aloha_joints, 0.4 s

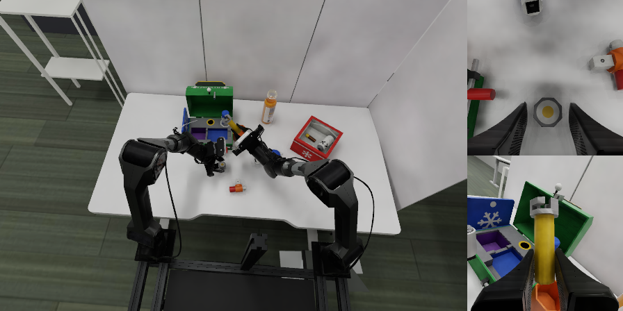R joints 40 122 -60 -2 -49 -20, 416 59 156, 73 68 -12, 66 -65 36, 21. L joints -14 111 -54 -56 38 115, 317 111 36, 6 -55 -83, -99 -13 1, 43. Camera -136 40 961, 48 2 -88, 8 -100 2
[-0.246, 1.931, -0.945, -0.986, 0.655, 2.015, 0.44, 0.701, 2.129, -1.047, -0.030, -0.854, -0.355, 0.21]

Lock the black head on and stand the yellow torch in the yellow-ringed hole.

[-0.258, 1.949, -0.945, -1.012, 0.638, 2.038, 0.45, 0.701, 2.129, -1.047, -0.030, -0.854, -0.355, 0.00]
